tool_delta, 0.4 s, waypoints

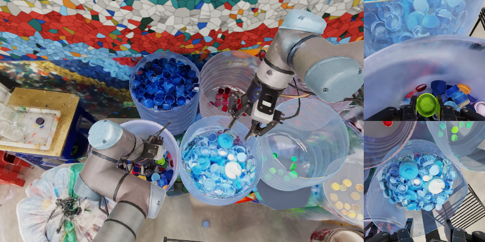R 163 621 228, -25 88 -41, 69 -13 -71, 49. L -81 836 194, 37 93 0, -22 9 -97, 32. Camera 1005, 0 92 38, 100 0 0

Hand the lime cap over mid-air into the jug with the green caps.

R436442531500440486501 L539503414518511519468
